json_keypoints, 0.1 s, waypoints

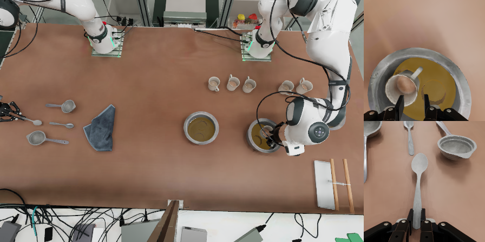R 538 -926 22, 19 60 -78, 96 -27 3, 15. L 633 476 118, -21 3 -98, 84 -51 -19, 35. Camera 881 24 1037, -32 -1 -95, -3 100 0
{"right": {"points": [515.1, -998.4, 114.9, 521.6, -921.6, 21.3, 554.9, -931.0, 22.3]}, "left": {"points": [658.0, 473.2, 235.8, 656.0, 462.3, 113.2, 610.2, 490.5, 123.7]}}

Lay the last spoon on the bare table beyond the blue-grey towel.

{"right": {"points": [514.8, -997.9, 115.1, 514.3, -919.5, 20.9, 562.3, -933.2, 22.5]}, "left": {"points": [657.2, 473.8, 232.0, 655.9, 462.4, 109.5, 610.4, 490.4, 119.4]}}
